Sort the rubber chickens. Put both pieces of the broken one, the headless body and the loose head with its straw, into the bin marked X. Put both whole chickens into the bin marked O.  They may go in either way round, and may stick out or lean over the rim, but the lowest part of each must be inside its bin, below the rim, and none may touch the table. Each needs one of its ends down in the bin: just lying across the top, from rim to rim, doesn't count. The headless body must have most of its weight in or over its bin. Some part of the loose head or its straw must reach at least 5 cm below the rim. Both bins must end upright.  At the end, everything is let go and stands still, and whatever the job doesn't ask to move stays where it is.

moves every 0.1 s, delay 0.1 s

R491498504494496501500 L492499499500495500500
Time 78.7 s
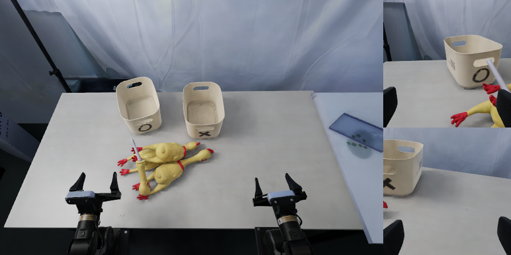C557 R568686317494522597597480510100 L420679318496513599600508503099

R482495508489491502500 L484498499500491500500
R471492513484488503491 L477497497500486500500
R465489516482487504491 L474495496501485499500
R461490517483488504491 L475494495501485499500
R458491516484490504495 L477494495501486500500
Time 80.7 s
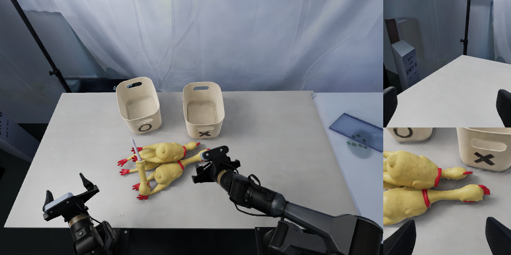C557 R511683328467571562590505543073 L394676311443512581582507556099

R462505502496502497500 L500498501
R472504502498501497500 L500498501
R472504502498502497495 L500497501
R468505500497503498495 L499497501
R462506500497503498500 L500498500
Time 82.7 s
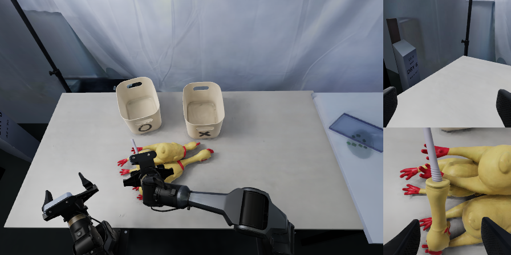C557 R457692324472578556593508535066 L394675311443512581582506557099

R493504499
R494503499500502499500
R494503499
R494503499
R496503500
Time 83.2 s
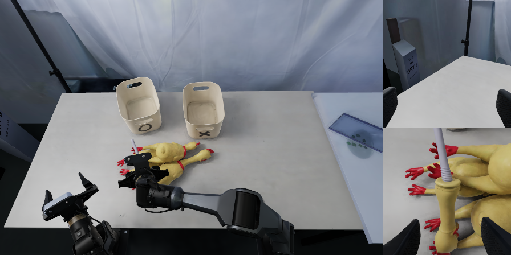C557 R453693324473578556594508534066 L394675311443512581582506557099

R499503500
R501502501
R502502501
R502501500
R503502500
R502501500
hold
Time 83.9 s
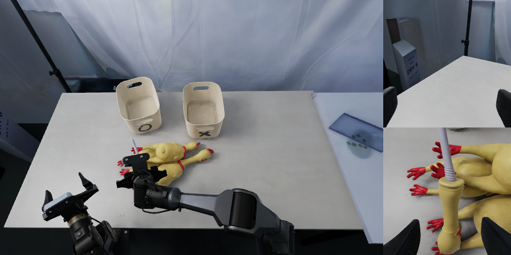C557 R453693324473578556594508534066 L394675311443512581582506557099

hold
hold
hold
hold
R495511509
R491523518
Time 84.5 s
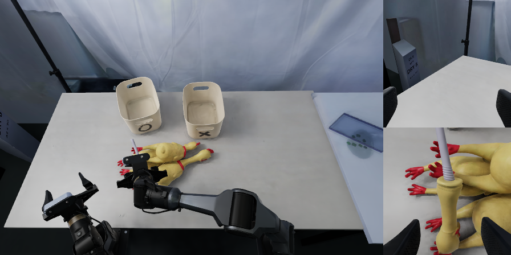C557 R453694324474579556594507533066 L394675311443512581582506557099

R494521517
R492522521
R489523523
R488520522
R491518519
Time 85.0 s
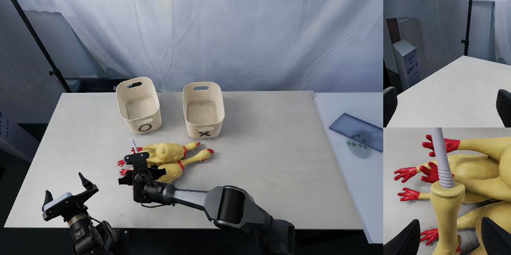C557 R450706331476580555595506532066 L394675311443512581582506557099

R493510514
R494505511
R496501509501500502460
R497498507501500502460
R498497505501499501460
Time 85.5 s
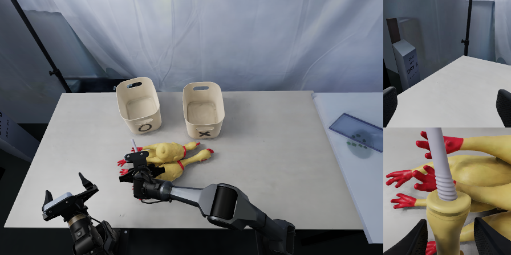C557 R449710334476580555595506532032 L394675311443512581582506557099

R498497504501499501469
R498498504501499501478
R499498505501500501478
R499498504501500501478
R499484503
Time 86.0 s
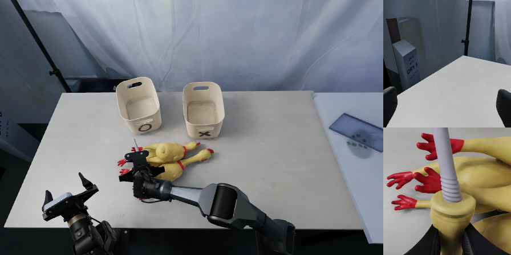C557 R449710334476580555595507532023 L394675311443512581582506557099

R499469502
R503451505
R508439508499500501490
R517436517497501502490
R523440526495502503490
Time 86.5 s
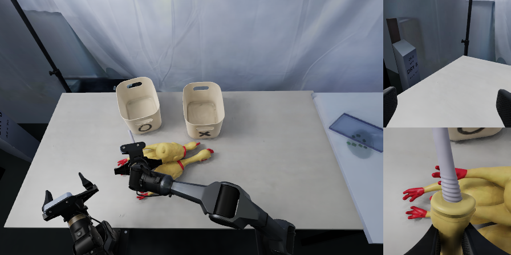C557 R448693338474579556594508532022 L394675311443512581582506557099

R529450535494502505490
R534458539494502505490
R532468536494501505490
R528475531495500505490
R525479526496500505490
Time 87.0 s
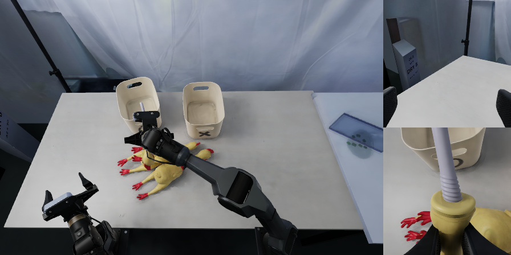C557 R460677356471580552595517527022 L394675311443512581582506557099

R515485514497499504490
R515485515497499504490
R518485519497500505490
R522484525497500506490
R517489517497500504490
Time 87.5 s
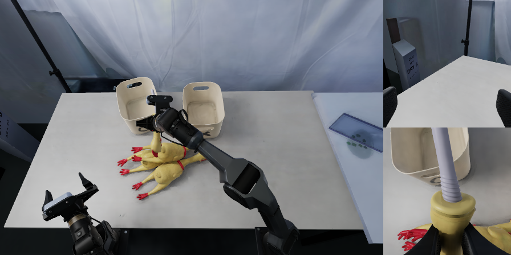C557 R468673367467580550594524524022 L394675311443512581582506557099

R516491517498499504490
R518494520497499505490
R521495525497500506490
R515496519498500505490
R515497519498499504490
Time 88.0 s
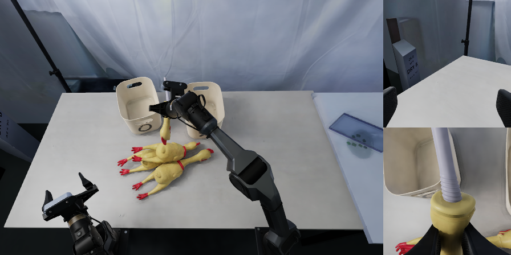C557 R478670378463579549593530521022 L394675311443512581582506557099

R516498521499499505490
R520497526498499507490
R515498519498500505490
R515498519499499506490
R517499520499499506490
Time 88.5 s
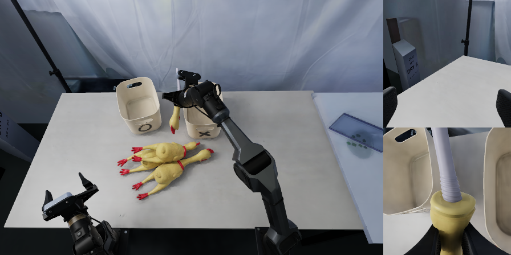C557 R487670388460577549591536519022 L394675311443512581582506557099

R520499524499499507490
R515499519500500506490
R516500519500499506490
R517500520500499507490
R518499523501499508490
